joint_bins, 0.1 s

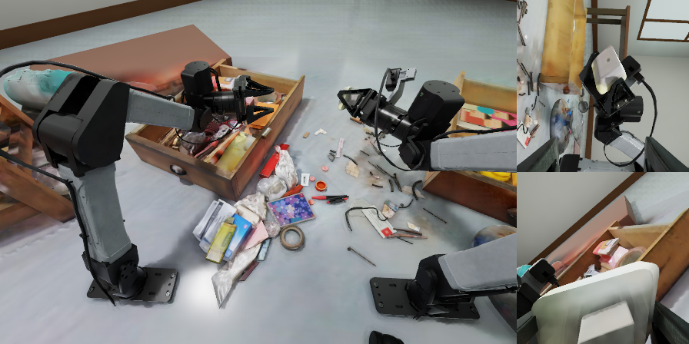R joints 5 87 38 48 -35 37, 412 -194 233, 77 64 -2, 50 -61 -62, 66. L joints -20 117 73 42 66 -92, 416 12 225, 7 -100 -1, 6 -1 100, 55. Camera -82 -2 555, 61 7 -79, 5 -100 -5

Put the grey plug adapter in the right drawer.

117 118 130 106 133 120 65 128 128 128 128 128 128 139
